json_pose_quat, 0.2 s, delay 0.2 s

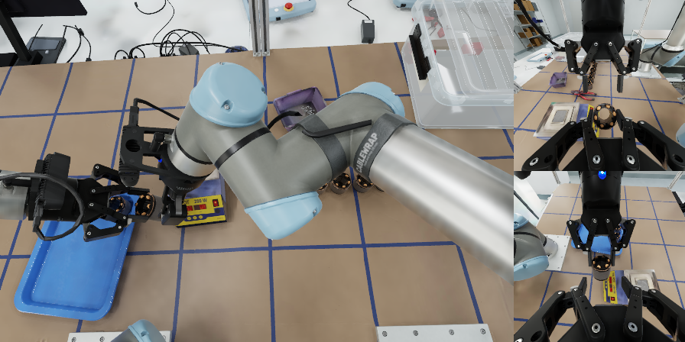R 367 188 287, -5 53 -85, 100 9 0, 72. L 359 238 264, 7 -79 -61, -100 -9 1, 50. Camera 179 -8 793, 41 4 -91, -3 -100 -6
{"right": {"position": [0.367, 0.188, 0.287], "rotation": [0.204, -0.650, -0.708, -0.184], "gripper": 0.072}, "left": {"position": [0.359, 0.238, 0.264], "rotation": [0.297, 0.665, -0.604, 0.323], "gripper": 0.050}}

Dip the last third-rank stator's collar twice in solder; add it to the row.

{"right": {"position": [0.363, 0.194, 0.283], "rotation": [0.204, -0.649, -0.709, -0.185], "gripper": 0.073}, "left": {"position": [0.358, 0.238, 0.264], "gripper": 0.010}}
